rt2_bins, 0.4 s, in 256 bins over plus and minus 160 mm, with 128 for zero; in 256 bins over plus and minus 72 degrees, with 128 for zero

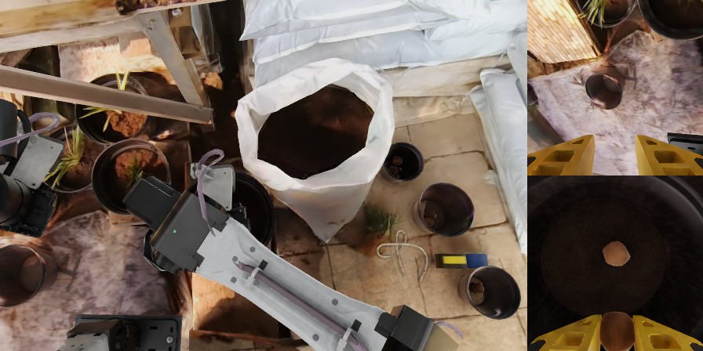R 216 47 272, 16 -9 -98, 9 -99 10, 18. L 230 334 390, 7 40 -92, -25 -88 -40, 25. Camera 166 -21 881, 22 1 -97, 1 -100 -1

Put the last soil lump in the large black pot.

0 130 132 101 130 127 128 223 128 128 128 128 128 128 184
